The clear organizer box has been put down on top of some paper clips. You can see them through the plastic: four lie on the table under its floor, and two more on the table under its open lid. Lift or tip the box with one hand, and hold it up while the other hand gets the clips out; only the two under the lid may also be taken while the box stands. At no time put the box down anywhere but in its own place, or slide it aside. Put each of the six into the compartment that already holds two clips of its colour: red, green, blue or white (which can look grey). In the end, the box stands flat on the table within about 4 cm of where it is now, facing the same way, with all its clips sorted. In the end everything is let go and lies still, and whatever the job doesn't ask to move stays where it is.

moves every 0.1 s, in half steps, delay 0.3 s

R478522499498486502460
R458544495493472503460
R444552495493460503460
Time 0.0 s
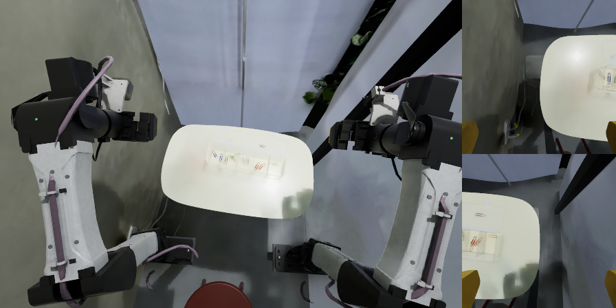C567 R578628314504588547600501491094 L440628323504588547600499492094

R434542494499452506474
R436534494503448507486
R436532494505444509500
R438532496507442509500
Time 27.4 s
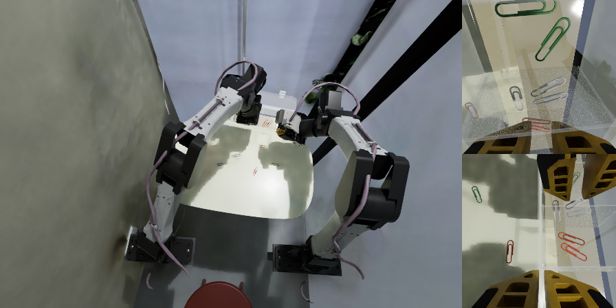C567 R542681347432567528521481596002 L523685362531593521521471593013

L452436468519538509500
L452456470518548513500
L454464471518552517500
L458464473520554515500
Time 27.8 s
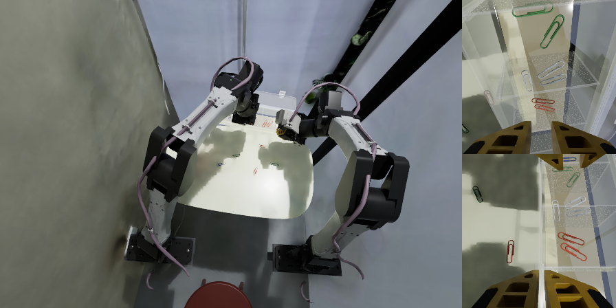C567 R542681347432567528521481596002 L518677357531592523530467589013

L459460475522556516500
L459460477522556516500
L459460479520556515500
L458464481520556515500
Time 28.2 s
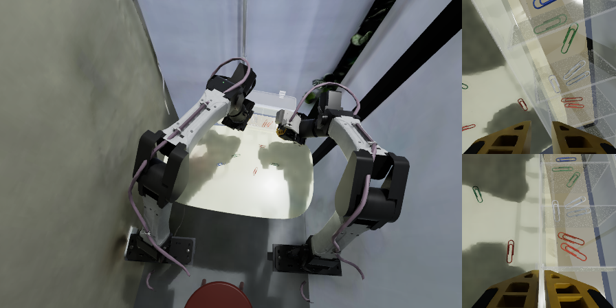C567 R542681347432567528521481596002 L512677351528594518555469578013

L460466482520556515500
L460466482520556515500
L462464482518556515500
L462464482518558515500
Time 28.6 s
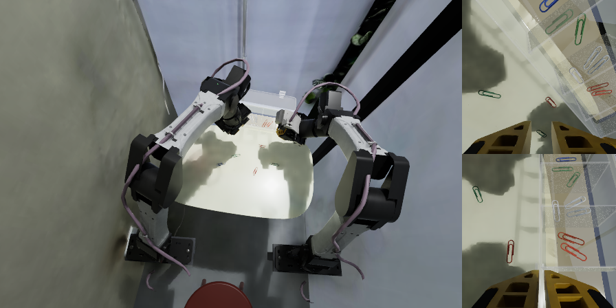C567 R542681347432567528521481596002 L507676346525596515576471559013

L462466484518558513500
L462468482518558513500
L460470482516558513500
L462470482516558513500
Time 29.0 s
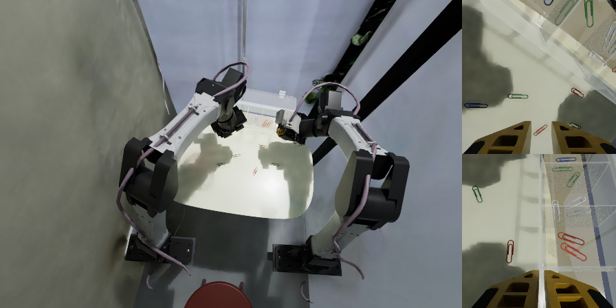C567 R542681347432567528521481596002 L503676342521597512591476535013

L464472482514558512500
L467476481514558512500
L467478481515558510500
L469484479513558510500
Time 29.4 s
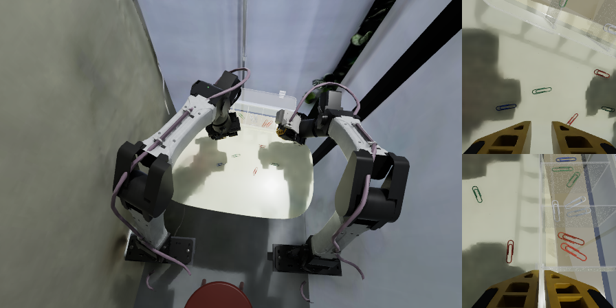C567 R542681347432567528521481596002 L498676338518598509598482508013

L471486479513558510500
L478494482511558510500
L484500483511560510500
L494504489511560510500
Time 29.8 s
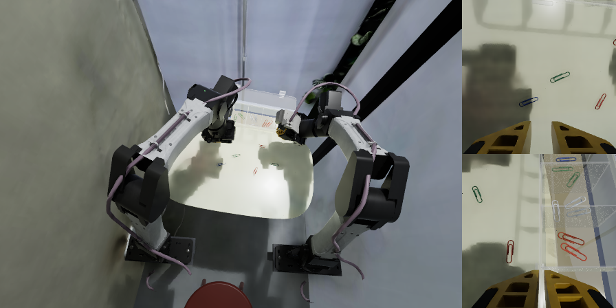C567 R542681347432567528521481596002 L495677334514599506597487480013

L503506492511560508500
L512508500511560508500
L518514499507560507500
L520522501505560509500
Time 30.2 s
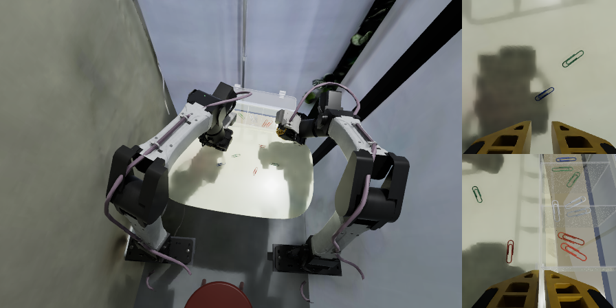C567 R542681347432567528521481596002 L493681331510599504589493455013

L521530505500560510500
L525530508501560508500
L530526515503560507500
L537518520506560503500
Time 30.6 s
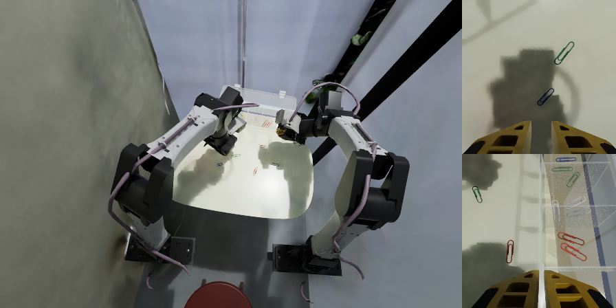C567 R542681347432567528521481596002 L495685330506600501573496431013

L541514525506558501500
L533504523506544499500
L529502523507538497500
L529500525507532497500
